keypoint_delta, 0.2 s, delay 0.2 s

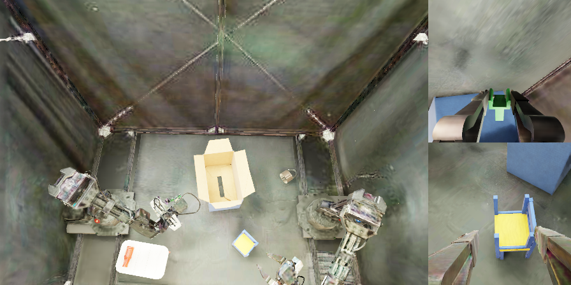R 189 1009 32, -62 50 61, 69 -2 72, 44. L -163 1139 268, 19 74 64, -64 -40 65, 27. Camera 1239, 1 90 44, 100 -1 0

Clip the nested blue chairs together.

R498493499501498502495500495 L538494459544476504504460540
